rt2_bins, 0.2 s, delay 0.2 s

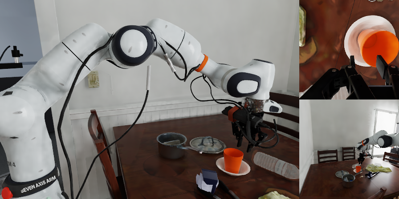R 650 -373 139, 2 12 -99, 26 96 12, 40. Camera -125 -592 527, 70 67 -24, 69 -73 -3

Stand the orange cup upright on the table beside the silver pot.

0 128 129 118 128 128 128 138
